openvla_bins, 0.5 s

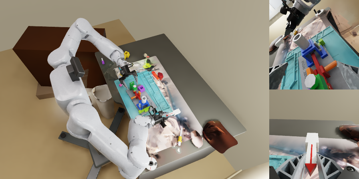R 231 171 1127, 85 -15 51, 43 74 -51, 16. L -14 -27 1231, 45 89 -6, -83 45 33, 82. Camera 1118, 0 -57 -82

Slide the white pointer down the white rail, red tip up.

101 116 114 140 113 56 0 128 128 128 128 128 128 254
